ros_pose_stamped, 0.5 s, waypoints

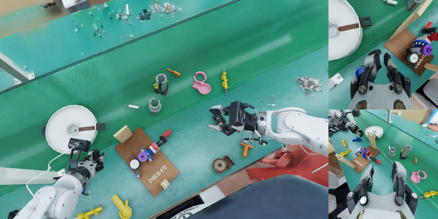R 322 -229 246, 58 74 -34, 79 -62 0, 51. L 402 199 105, 45 -47 -76, -55 -81 18, 7. Camera 216 4 910, 29 -14 -95, -44 -90 0
right_pose: {position: {x: 0.3225, y: -0.2285, z: 0.2456}, orientation: {x: -0.736, y: -0.358, z: -0.517, w: 0.249}}
right_gripper: {position: 0.0511}
left_pose: {position: {x: 0.4018, y: 0.1987, z: 0.1055}, orientation: {x: 0.904, y: -0.246, z: 0.300, w: 0.180}}
left_gripper: {position: 0.0070}

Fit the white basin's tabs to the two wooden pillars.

right_pose: {position: {x: 0.3225, y: -0.2285, z: 0.2457}, orientation: {x: -0.736, y: -0.358, z: -0.517, w: 0.249}}
right_gripper: {position: 0.0522}
left_pose: {position: {x: 0.4228, y: 0.2385, z: 0.1042}, orientation: {x: 0.953, y: -0.070, z: 0.266, w: 0.125}}
left_gripper: {position: 0.0102}
